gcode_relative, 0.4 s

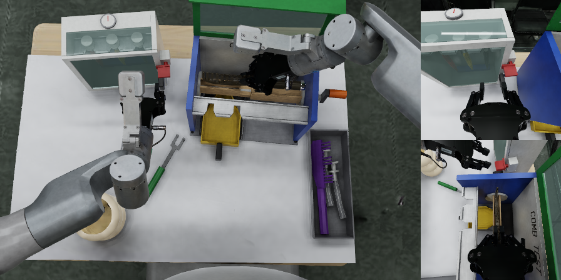R 493 -32 195, 4 62 -78, 100 -8 -1, 5. L 476 179 161, 84 1 -54, 1 -100 0, 37. Camera 176 40 1036, 22 0 -98, 1 -100 0

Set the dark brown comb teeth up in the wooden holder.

T1 G91 G1 X0.0 Y1.6 Z-7.5 A1.5 B-0.5 C0.3 S0.0
T2 G91 G1 X-0.4 Y0.2 Z-0.5 A0.0 B0.0 C0.0 S37.3
